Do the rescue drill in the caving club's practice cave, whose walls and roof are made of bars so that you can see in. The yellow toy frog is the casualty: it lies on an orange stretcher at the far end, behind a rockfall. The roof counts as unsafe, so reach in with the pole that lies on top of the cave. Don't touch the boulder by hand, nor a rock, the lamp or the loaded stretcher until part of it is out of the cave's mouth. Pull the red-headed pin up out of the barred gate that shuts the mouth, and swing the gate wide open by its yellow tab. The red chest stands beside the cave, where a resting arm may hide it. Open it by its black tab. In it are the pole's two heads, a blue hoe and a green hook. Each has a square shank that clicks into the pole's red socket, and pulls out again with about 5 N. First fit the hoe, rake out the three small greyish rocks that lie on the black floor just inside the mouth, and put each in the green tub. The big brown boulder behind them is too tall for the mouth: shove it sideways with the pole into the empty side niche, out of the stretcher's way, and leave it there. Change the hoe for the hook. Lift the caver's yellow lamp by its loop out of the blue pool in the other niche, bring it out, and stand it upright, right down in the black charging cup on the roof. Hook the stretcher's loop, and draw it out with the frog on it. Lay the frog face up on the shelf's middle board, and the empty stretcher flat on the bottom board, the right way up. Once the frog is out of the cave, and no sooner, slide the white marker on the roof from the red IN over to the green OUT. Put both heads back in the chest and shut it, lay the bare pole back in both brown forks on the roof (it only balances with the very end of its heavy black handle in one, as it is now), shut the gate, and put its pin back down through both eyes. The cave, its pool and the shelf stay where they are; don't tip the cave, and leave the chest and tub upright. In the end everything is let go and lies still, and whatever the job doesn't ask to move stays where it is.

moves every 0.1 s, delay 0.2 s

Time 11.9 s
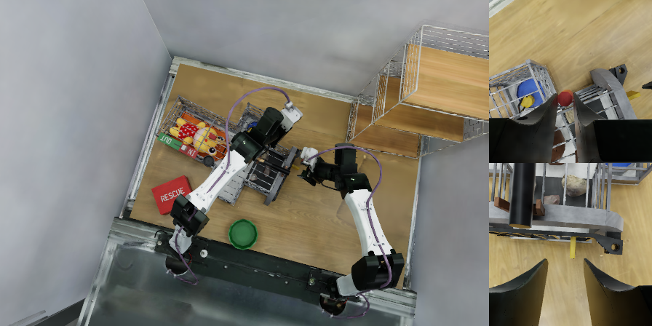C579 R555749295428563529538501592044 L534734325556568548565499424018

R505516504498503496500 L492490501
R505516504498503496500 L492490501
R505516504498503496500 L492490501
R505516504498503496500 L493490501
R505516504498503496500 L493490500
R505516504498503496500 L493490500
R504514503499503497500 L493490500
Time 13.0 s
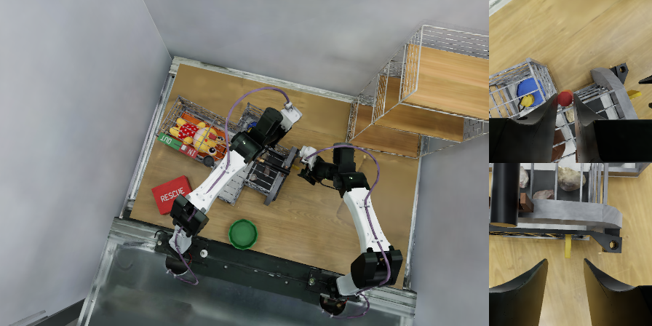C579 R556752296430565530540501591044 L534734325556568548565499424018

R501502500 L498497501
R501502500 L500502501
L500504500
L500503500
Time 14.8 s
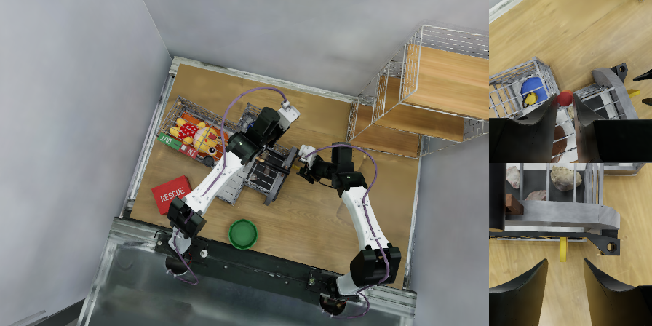C579 R555755298431565532542500591044 L532731325556566549566500425018

R493505501500499500500 L501502500
R496500501500499500495 L501502500
R497498501500499500495 L501502500
R497497501501499500490 L501502500
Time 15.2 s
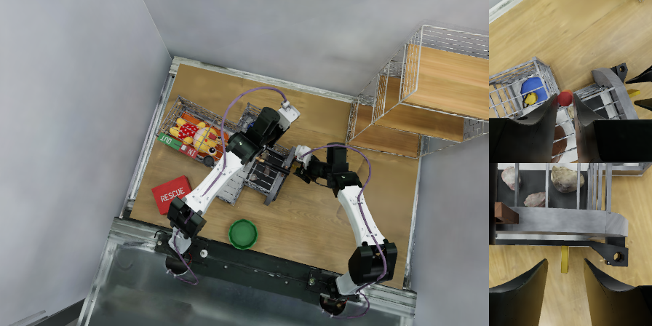C579 R553758298431565531542501591044 L532731325556566549566500425018

R497496502501499500490 L501502500
R498495502501499500490 L501502500
R497495502501499500490
R497495502501499500490
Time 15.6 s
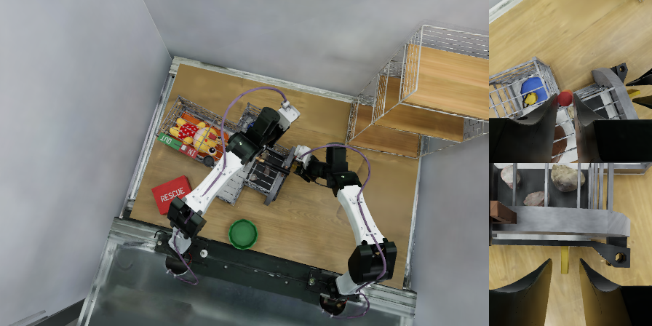C579 R553759298431566531542501591032 L532731325556566549566500425018

R498494502501499500490
R497494502501499500490
R497494502502499500490
R497494502501499500492
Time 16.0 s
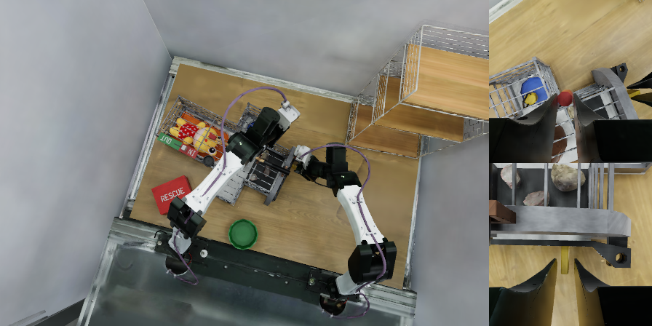C579 R553759298431566531542502591019 L532731325556566549566500425018

R498494502502499500494 L501502500
R498494502502499500495 L500503500
R497494501501499500495 L500503500
R497494501501499500495 L500503500
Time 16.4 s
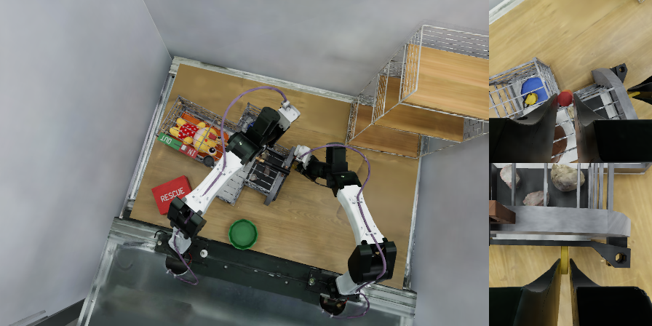C579 R553759298431566531542501591009 L532731325557566550566500425018

R497494501501499500495 L500502500
R497494501501499500505 L500502500
R498494501 L500502500
R498494501 L500502500
R498494501 L500502500
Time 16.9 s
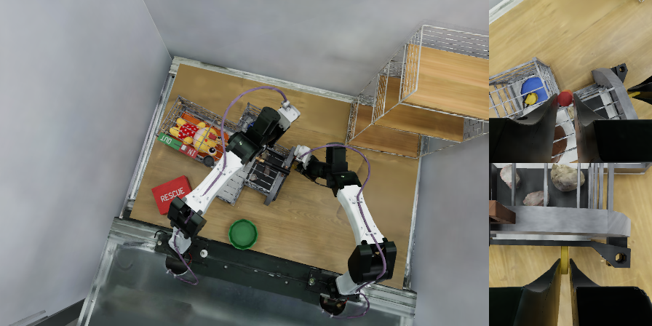C579 R553759298431566531542501591008 L532731325556566549566500425018

R498494501 L500502501
R498494501 L500502501
R498494501 L500502500
R498494501
R505492501503506501500
R511490501504513500500
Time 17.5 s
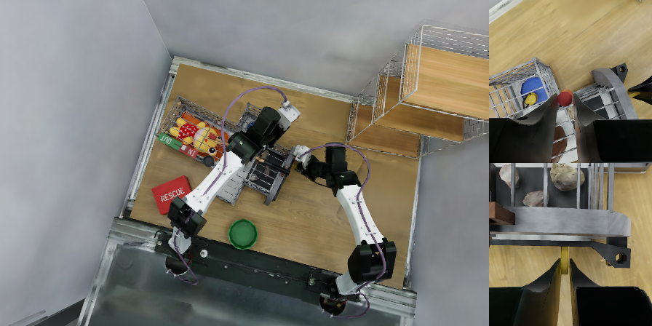C579 R553759298432567531542501591009 L532731325556566549566500425018

R519490495504521500500
R527490489503528499500
R530491483501531499500
R529492478500532500500
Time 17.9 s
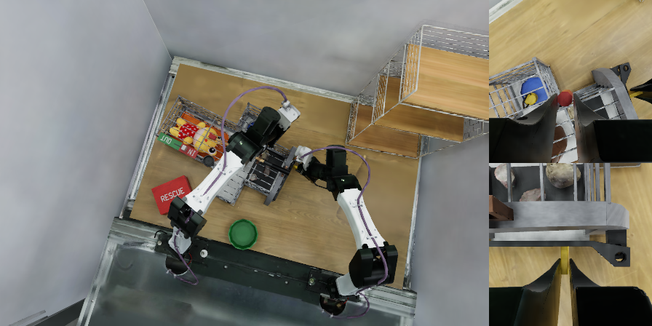C579 R555759297436567537550500587008 L532731325556566549566500425018

R527492475500531500500
R526493472499531500500
R524494471499531500500
R522495470499531500500
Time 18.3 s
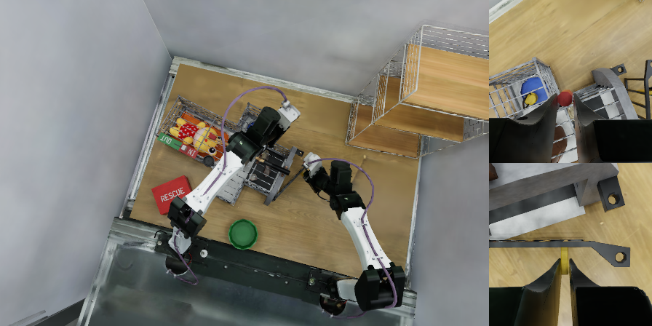C579 R562759289450570551572500570008 L532731325556566549566500425018

R520497468499531499500
R518498466498531499500
R517500463496530498500
R516501461494530497500
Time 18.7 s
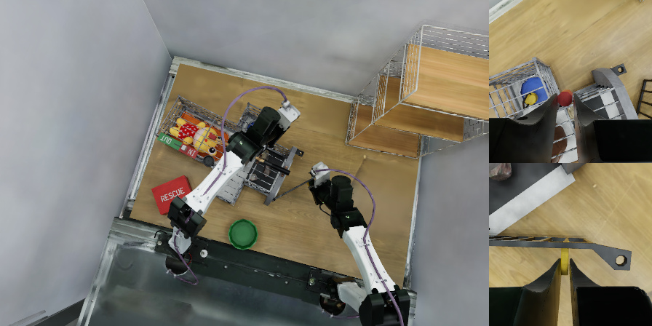C579 R567759279467573560588500548009 L532731325556566549566500425018

R514502460494531497500
R513502459494531497500
R512502459494531497500
R511501459494531496500
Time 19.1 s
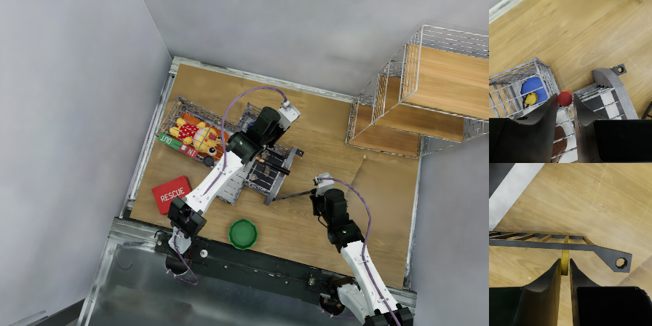C579 R569759268485578561597500524009 L532731325556566549566500425018

R509499461495531496500 L508504491499506501500
R507497462496531497500 L517506483497511503500
R505496465497530497500 L526504475497516503500
R503494467497529497500 L535501469496520503500
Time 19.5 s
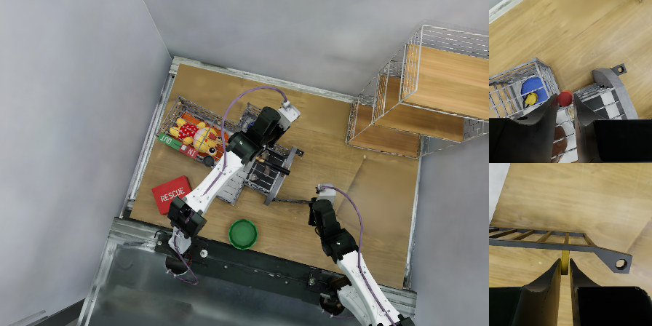C579 R568759257502582558600499498009 L532731325556566549566500425018

R501494468496529497500 L540494465497522501500
R500493470496528497500 L540488466498522499500
R500493473497528496505 L539486470499521498500
R500492475498528496500 L540487473499519497500
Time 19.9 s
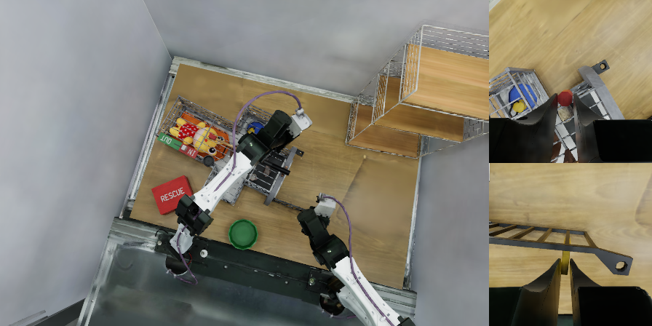C579 R564759248514585551597500474010 L541733319560570539553501415018

R498492477498527496500 L539493481501515496500
R497491478498527496500 L537501486501511495500
R493491479498528497500 L530512490500507497500
R490491479498528498500 L527515496501504496500
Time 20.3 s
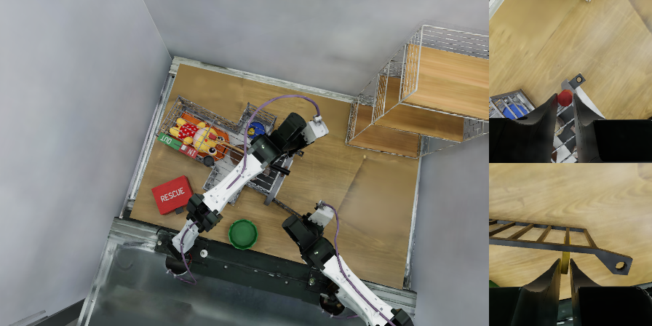C579 R559759240524588542588499452010 L553731314567568530540501408018

R486491480498528499500 L521512499502503496500
R483491480497527501500 L516508499502502496500
R480491483497525502500 L511507498501502496500
R477491486498524503500 L508506498501502497500
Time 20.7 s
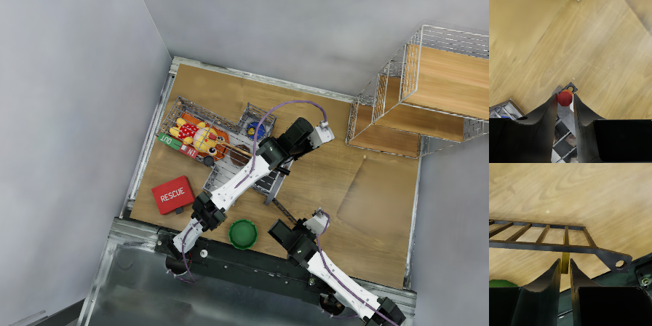C579 R552759235532589531573497432010 L558737312568568527537501407018

R483492492499515502500 L504503498500501497500
R490493498501507501500 L500497499500500497500
R497493501502501501525 L501492499501500496500
R500493502502499500525 L499490499501499497500
